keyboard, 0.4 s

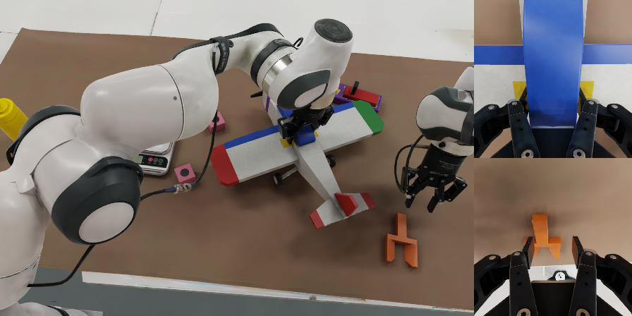R 462 790 319, -11 87 -47, 98 0 -22, 50. L 177 755 495, 0 100 0, 93 0 37, 57. Camera 856, 2 87 49, 100 -2 0

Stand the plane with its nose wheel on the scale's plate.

R> x1 L> x41
